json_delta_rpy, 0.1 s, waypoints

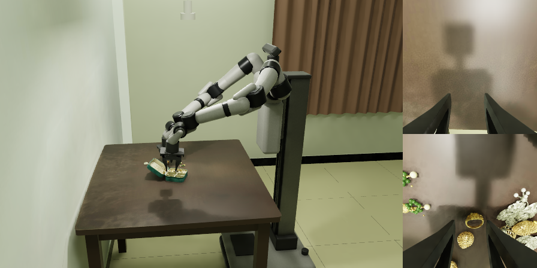R 526 0 23, 0 0 -100, 95 31 0, 32. L 513 338 134, 7 -3 -100, -100 3 -7, 34. Camera 531 1799 831, -10 -93 -34, -99 10 0

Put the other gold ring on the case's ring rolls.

{"right": {"position": {"x": 1.2, "y": 0.0, "z": -6.2}, "rotation": {"roll": 0.4, "pitch": -0.2, "yaw": -0.2}, "grip": 0.37}, "left": {"position": {"x": 0.4, "y": -0.2, "z": 0.4}, "rotation": {"roll": 0.0, "pitch": -0.1, "yaw": -0.1}, "grip": 0.39}}
